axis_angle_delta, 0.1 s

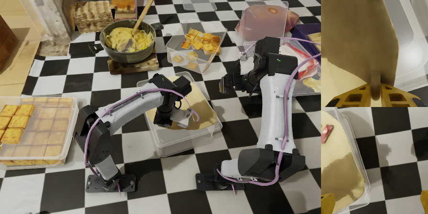R 276 -270 307, 46 0 -89, 1 -100 1, 94. L 204 4 175, 9 -3 -100, -97 23 -9, 10. Camera -171 39 842, 56 -2 -83, -2 -100 2

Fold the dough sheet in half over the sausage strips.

right position: 0.0 0.0 0.0; gripper: 9.4
left position: -0.4 0.2 -1.7; rotation: 0.62 0.00 0.78 1.3; gripper: 0.7
